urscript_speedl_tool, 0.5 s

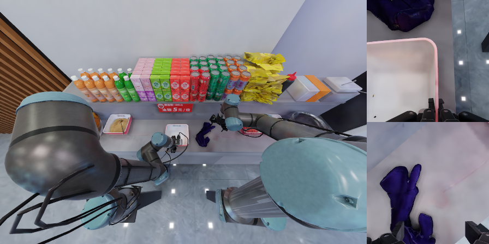R 264 710 399, 0 100 -1, 77 0 -64, 87. L -58 804 287, 25 94 21, 0 22 -98, 6. Camera 877, 0 84 54, 100 0 0

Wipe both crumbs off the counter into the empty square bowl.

speedl(in_tool([0.000, 0.000, 0.000, 0.00, 0.00, 0.00]), a=5) # right
rq_move(0) # right
speedl(in_tool([-0.001, 0.000, -0.001, 0.00, 0.01, 0.00]), a=5) # left
rq_move(154) # left
